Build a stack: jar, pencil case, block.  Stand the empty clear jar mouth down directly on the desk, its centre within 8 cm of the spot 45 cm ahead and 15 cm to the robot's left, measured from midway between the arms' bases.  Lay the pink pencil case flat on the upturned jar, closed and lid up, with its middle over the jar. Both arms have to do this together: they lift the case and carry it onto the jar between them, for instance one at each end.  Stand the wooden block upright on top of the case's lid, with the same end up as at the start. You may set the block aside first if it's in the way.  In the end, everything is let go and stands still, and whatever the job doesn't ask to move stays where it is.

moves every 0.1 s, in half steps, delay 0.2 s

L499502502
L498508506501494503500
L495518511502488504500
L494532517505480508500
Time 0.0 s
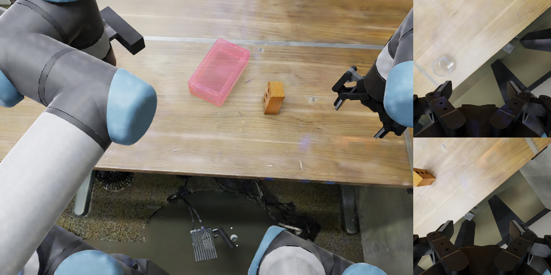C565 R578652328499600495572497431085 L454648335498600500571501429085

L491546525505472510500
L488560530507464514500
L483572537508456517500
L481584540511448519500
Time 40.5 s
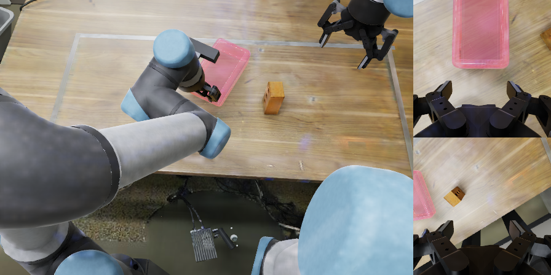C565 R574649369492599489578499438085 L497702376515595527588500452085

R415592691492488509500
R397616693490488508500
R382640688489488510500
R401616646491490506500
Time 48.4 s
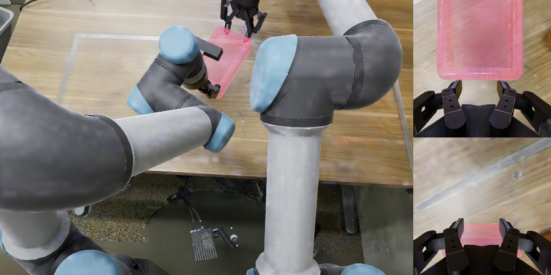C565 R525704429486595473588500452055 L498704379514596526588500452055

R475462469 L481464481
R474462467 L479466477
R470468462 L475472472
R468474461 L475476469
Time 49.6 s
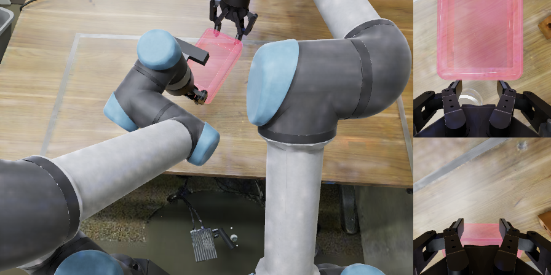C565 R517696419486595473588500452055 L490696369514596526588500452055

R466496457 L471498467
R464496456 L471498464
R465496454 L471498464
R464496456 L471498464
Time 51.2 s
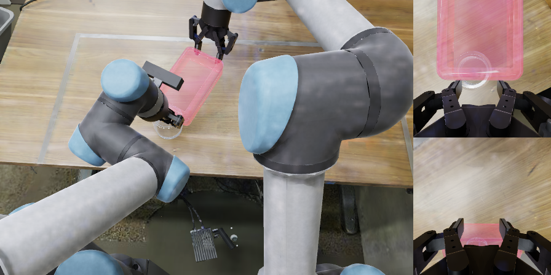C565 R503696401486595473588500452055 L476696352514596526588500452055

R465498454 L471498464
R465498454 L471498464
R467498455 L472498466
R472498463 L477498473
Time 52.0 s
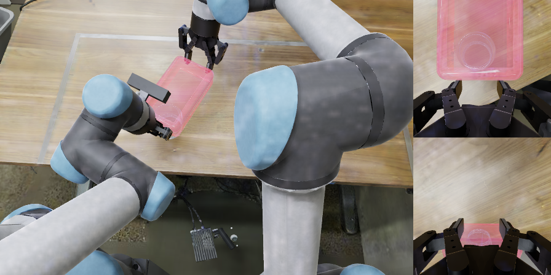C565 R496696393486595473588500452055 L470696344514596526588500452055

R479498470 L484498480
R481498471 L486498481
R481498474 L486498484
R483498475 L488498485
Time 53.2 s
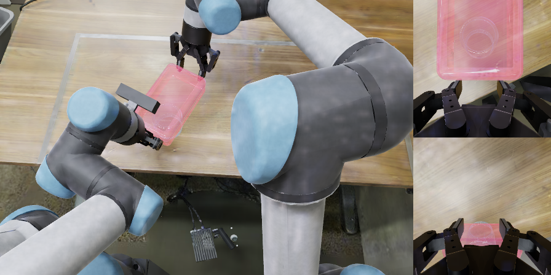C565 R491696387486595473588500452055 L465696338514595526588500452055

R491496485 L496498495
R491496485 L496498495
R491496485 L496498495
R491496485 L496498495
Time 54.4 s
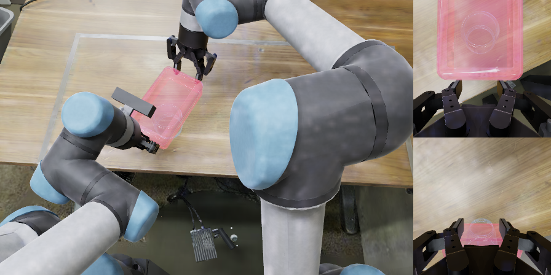C565 R489696385486595473588500452055 L463696335514595526588500452055

R497496491
R497496491
R497498491
R497498491
R497498491
R497498491
R497496491
R497496491
R497496491
R497504491 L500506500
R497512491 L500512500
R495516490 L501518498
R496520488 L501520498
R498520489 L501518498
R498518489 L502514501
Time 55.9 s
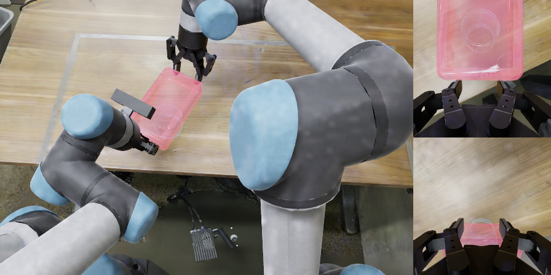C565 R489697385486595473588500452055 L462698335514595526588500452055

R501514498 L499510494
R506512506 L496506488
R508506510 L492500483
R510502514 L490498479
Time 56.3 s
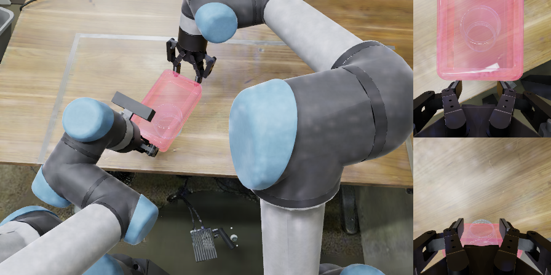C565 R489699384486595473588500452055 L462700335514595526588500452055

R511496516499500502506 L490494479500500500506
R511492516500500500506 L490490479500500500506
R511480516500500500530 L491480480500500500530
R510472514500500500530 L491472480500500500530
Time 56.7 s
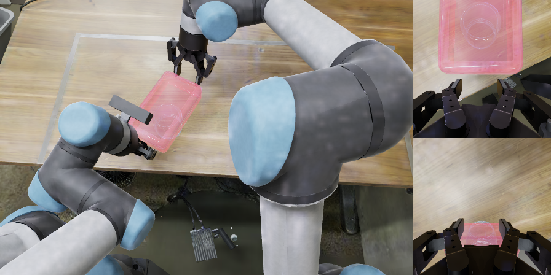C565 R490699385486595473588500453055 L461699332515595527588500452055

R510464514500500500525 L491466480500500500526
R510458514500500500524 L491460480500500500524
R510460511502500501511 L494462484500500500515
R508468510 L496472488
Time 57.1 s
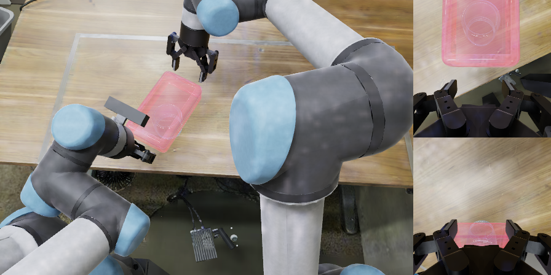C565 R490697387485595472588500453079 L460696330515595527588500452077

R507476507 L499480494
R506482506 L499488497
R504486505 L503494499
R504488505 L503496499
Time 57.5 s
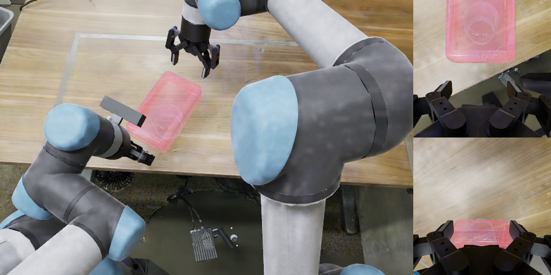C565 R491694387485595472588500453085 L459693328515595527588500453085

R504490505 L502496501
R503494502
R502496501
hold
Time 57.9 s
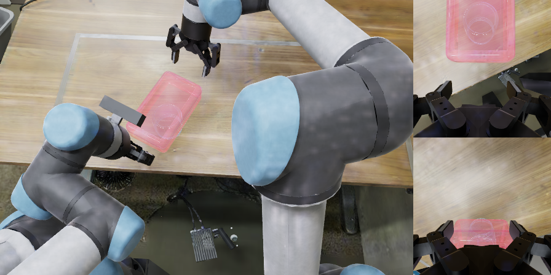C565 R491692388485595473588500453085 L459693328515595527588500452085

hold
hold
hold
hold
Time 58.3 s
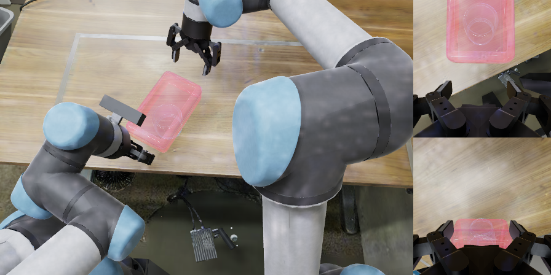C565 R491692388485595473588501453085 L459692328515595527588500452085

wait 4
R509504501
R532504502504494500500
R567504503511484502500
R609502504518474502500
R651500502526464500500
R684500495532456499500
R706500483534450496500
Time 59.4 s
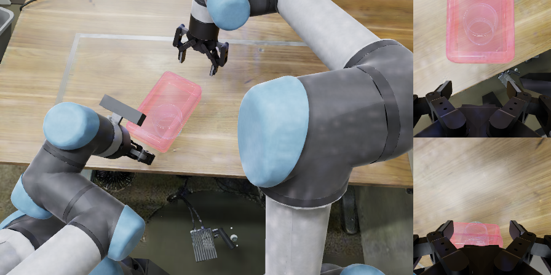C565 R498692389486596476591503458085 L459692328515595527588500452085

R718502469535446494500
R718504457533446490500
R705506447530448486500
R684506443526452486500
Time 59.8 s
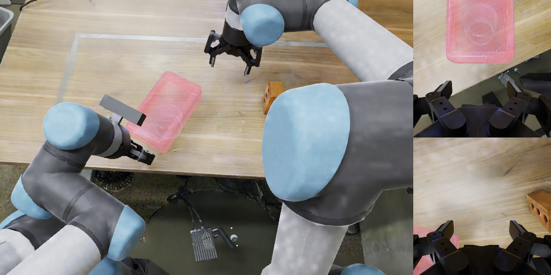C565 R521692387490599487597507477085 L459692328515595527588500452085

R652506445521460485500
R615504455515470488500
R574502469510480492500
R544502480505490496500
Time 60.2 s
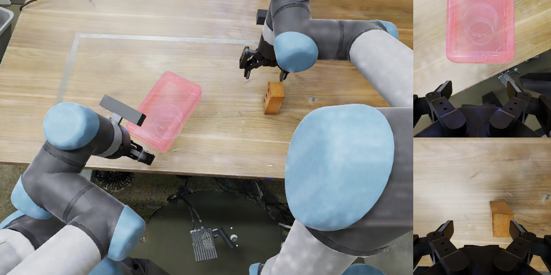C565 R543693381497600497600503498085 L459692328515595527588500452085

R524500489502494497500
R513500494
R507500497
R506500499
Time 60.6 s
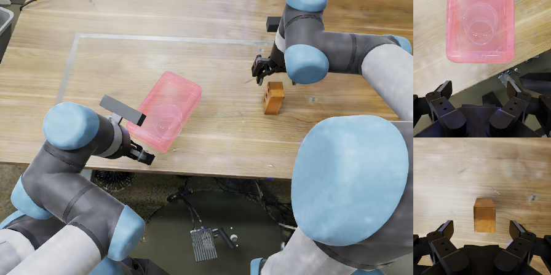C565 R550693378499600500600501504085 L459692328515595527588500452085

hold
hold
hold
hold
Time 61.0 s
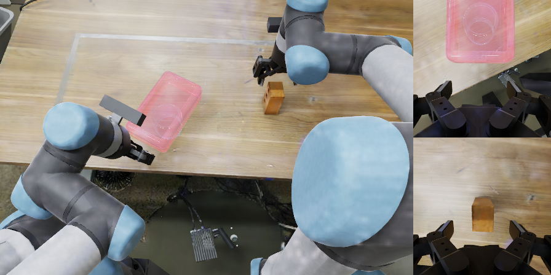C565 R551693378500600500600500505085 L459692328515595527588500452085

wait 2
R500512500
R501524498
R502534497
R502542497
R502548497499502502500
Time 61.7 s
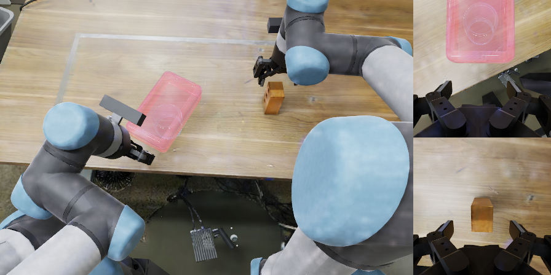C565 R551694378500600500600500505085 L459692328515595527588500452085

R501542498
R501542498
R501542498
R500540500
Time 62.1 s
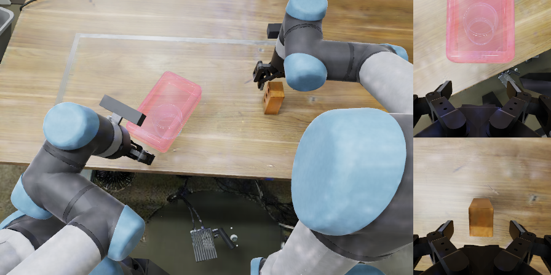C565 R551699378500600501600500504085 L459692328515595527588500452085

R498538499
R498534499
R498528499
R498520499
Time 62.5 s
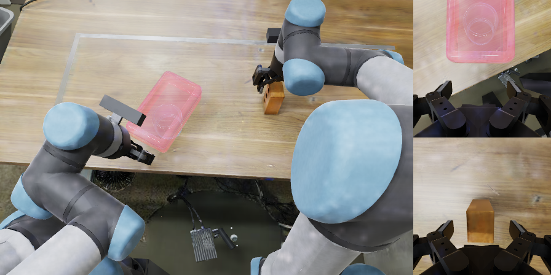C565 R552703378500600501600500504085 L459692328515595527588500452085

R498514499
R498510499
R498508499
R498508499498500499460
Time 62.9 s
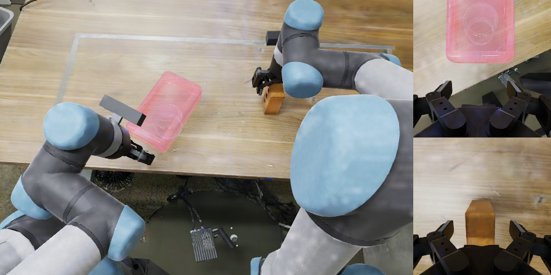C565 R552705378500600501600500504085 L459692328515595527588500452085

R498506499500500500460
R498506499500500500460
hold
R498502499500500500460
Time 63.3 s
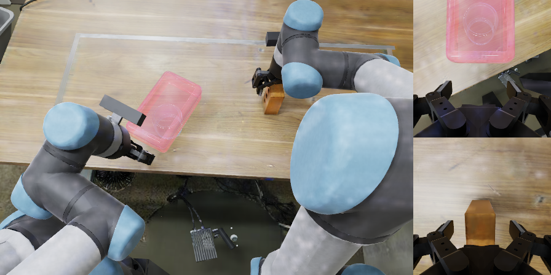C565 R552705378500600500600500504078 L459692328515595527588500452085

R498500499500500500460
R498498499500500500460
R500498500500500500460
R500498500500500500465
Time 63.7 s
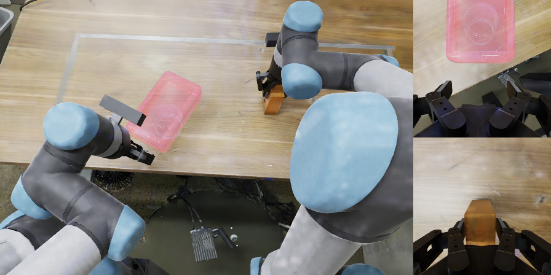C565 R551706378500600500600500504040 L459692328515595527588500452085

R500498500500500500465
R500498500500500500465
hold
hold
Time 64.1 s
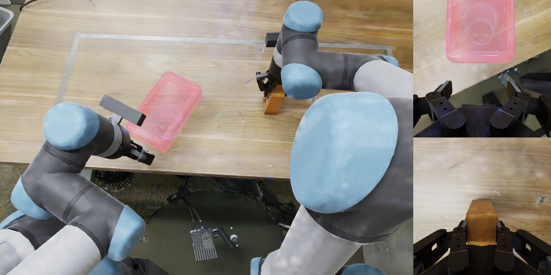C565 R551706377500600500600500504035 L459692328515595527588500452085

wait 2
R499486502
R499474502
R501462503
R501454503
R501450503
R501448503
R501454503
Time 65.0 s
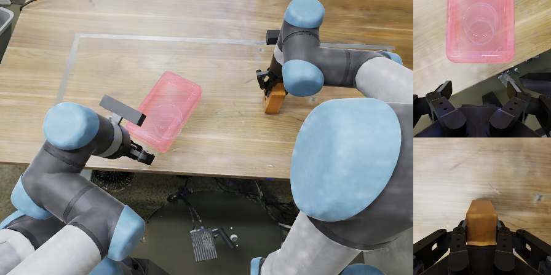C565 R551703377500600500600500504035 L459692328515595527588500452085

R501454503
R501454503
R500452504
R500448504
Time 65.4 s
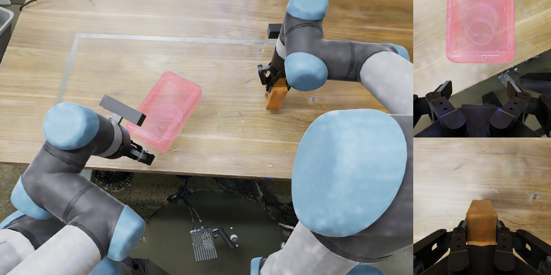C565 R551697377500600500600500504035 L459692328515595527588500452085

R501448506
R501446503
R501454503
R501454503
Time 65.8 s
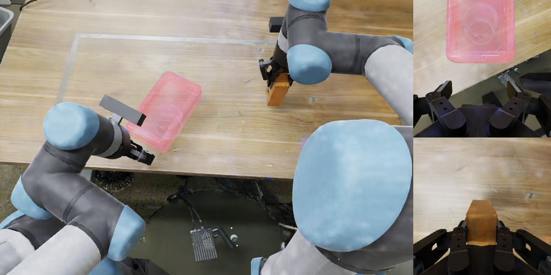C565 R551692377500600500600500504035 L459692328515595527588500452085

R501454503
R502450504
R502448504
R502446504
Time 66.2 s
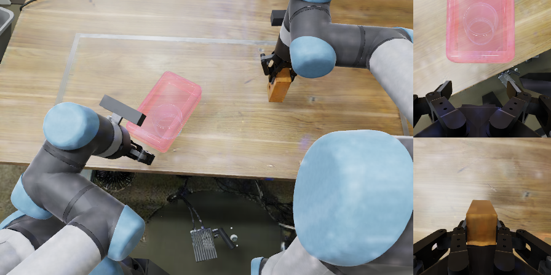C565 R551686377500600500600500504035 L459692328515595527588500452085

R502446504
R502454504
R501466503
R501478503
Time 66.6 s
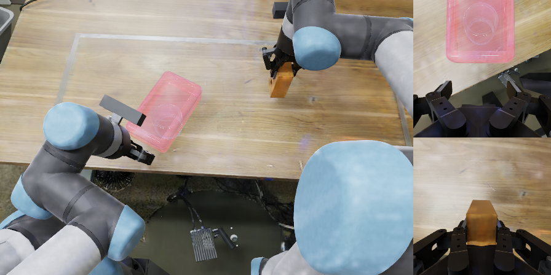C565 R551681377500600500600500504035 L459692328515595527588500452085

R502486504
R502490504
R501494506
R501496503
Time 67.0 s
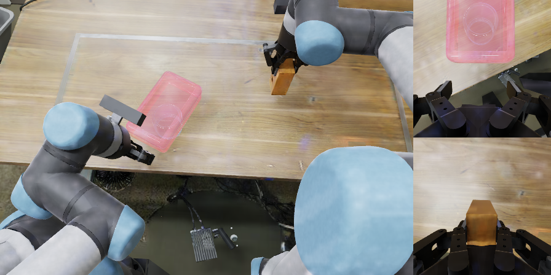C565 R551678377500600500600500504035 L459692328515595527588500452085

R501498503
hold
hold
hold
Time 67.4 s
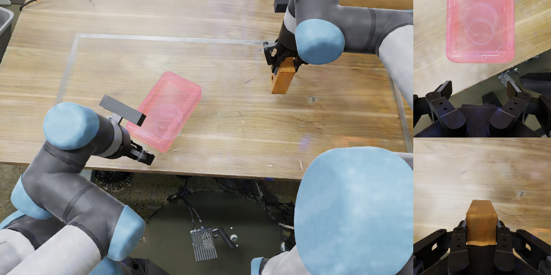C565 R551677378500600500600500504035 L459692328515595527588500452085

R480496501
R424486503
R345472500
R257458486
R285466483
R235458458
R299470461
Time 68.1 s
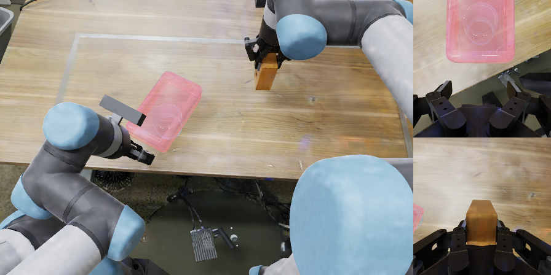C565 R536673378500600501600500504035 L459692328515595527588500452085

R257462434
R236458408
R286468419
R290470408
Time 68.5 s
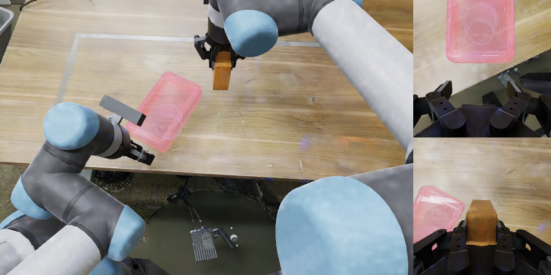C565 R508668373499600501600501504035 L459692328515595527588500452085

R336478418
R384486440
R426494460
R460500477
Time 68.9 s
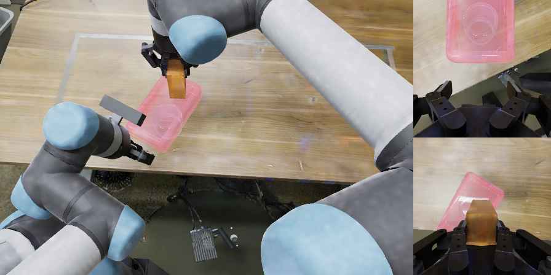C565 R483664363499600501600501504035 L459692328515595527588500452085

R480504487
R490506494
R495506497
R500506500
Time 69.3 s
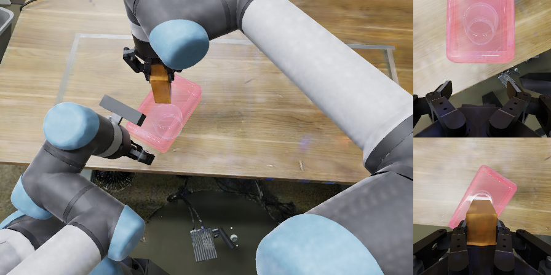C565 R476662360499600501600501504035 L459692328515595527588500452085

R502504501
R503502502
R503500502
R504500500
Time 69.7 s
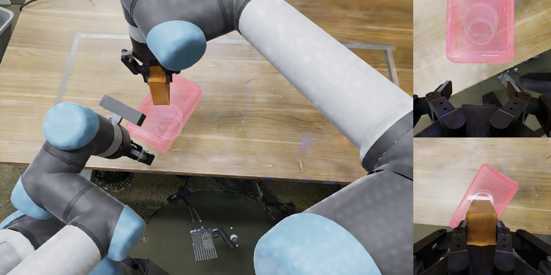C565 R475663359500600500600500504035 L459692328515595527588500452085

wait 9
R500510500
R500524500
R500526500
R500534500
R499540502
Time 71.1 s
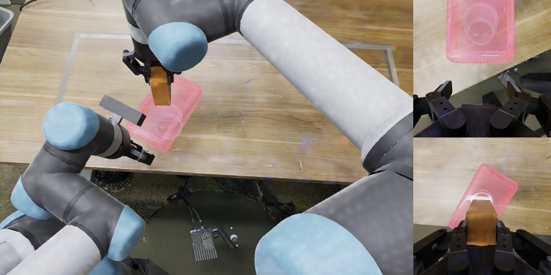C565 R476664359500600500600500504035 L459692328515595527588500452085

R499542502
R499544502
R500540500
R500536500
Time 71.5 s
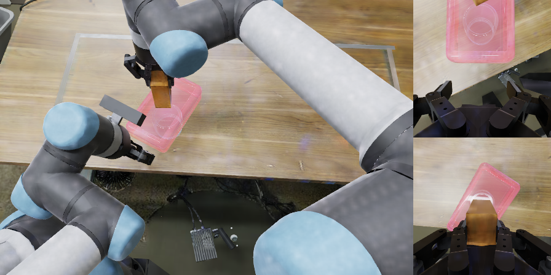C565 R476668359499600501600501504035 L459692328515595527588500452085

R500530500
R500526500
R500520500
R500516500
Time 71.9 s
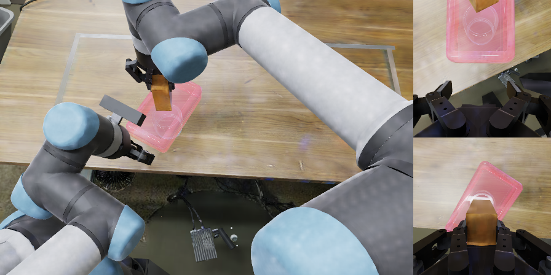C565 R476671359499600501600501504035 L459692328515595527588500452085

R500512500
R500510500
R500508500498500499540
R499506502498500499540
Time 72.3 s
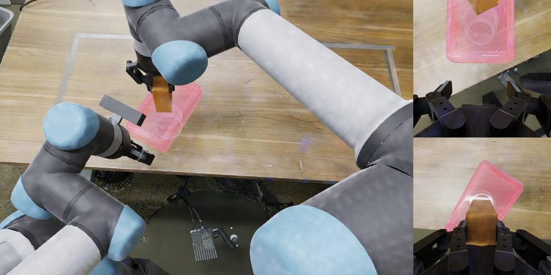C565 R476672359499600501600501504035 L459692328515595527588500452085

R499504502498500499540
R500500500500500500540
R500498500500500500540
R499496502500500500529
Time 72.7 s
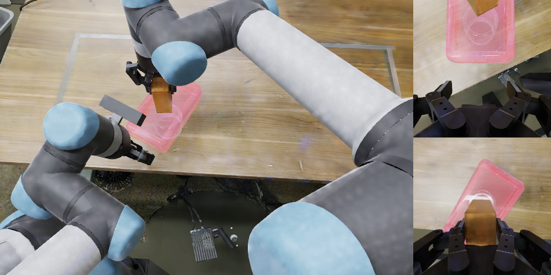C565 R476674359500600500600500504049 L459692328515595527588500452085

R499494502502500501516
R499494502502500501510
R499496502
R500496500
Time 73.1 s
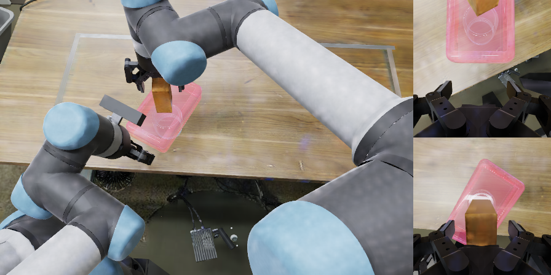C565 R476674359500600500600500504083 L459692328515595527588500452085

hold
hold
hold
hold
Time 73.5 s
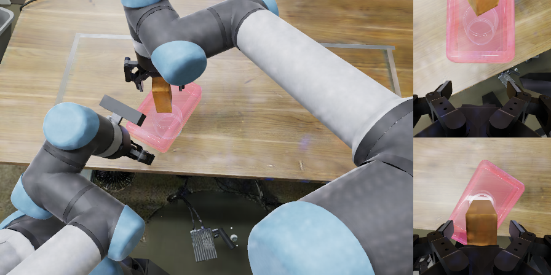C565 R476673359500600500600500504084 L459692328515595527588500452085

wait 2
R500490500
R500478500
R500466500
R499456502
R499450502
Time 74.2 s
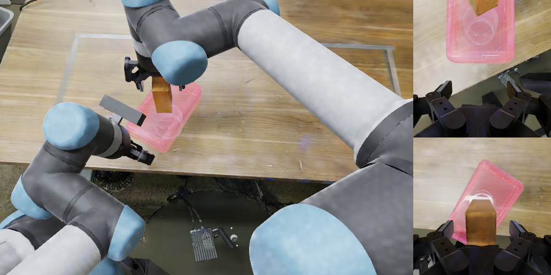C565 R476672359500600500600500504084 L459692328515595527588500452085

R498450503
R498448503
R498448503
R498446503
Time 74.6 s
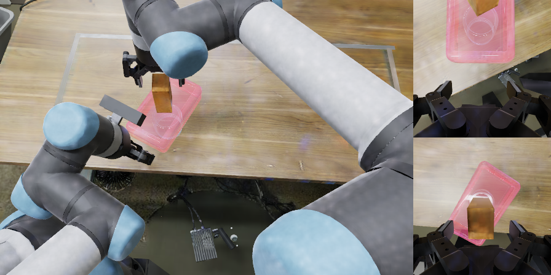C565 R476668359500600500600500504084 L459692328515595527588500452085

R499446502
R499446502
R499446502
R498458503
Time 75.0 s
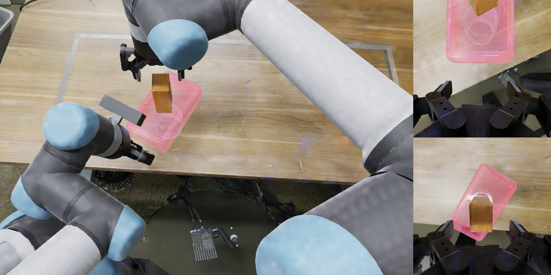C565 R476662359500600500600500504084 L459692328515595527588500452085

R496470502
R496482502
R498488503
R499492502
